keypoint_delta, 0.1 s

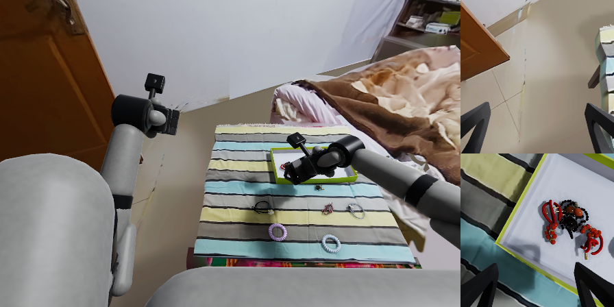R 222 593 480, -24 87 44, 87 -1 50, 70. L -212 416 531, -12 65 75, 98 21 -3, 89. Base. Camera 659, 1 72 69, 100 -1 0

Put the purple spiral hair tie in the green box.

R495495487499504485501502499 L500500500500500500500500500 B500500500
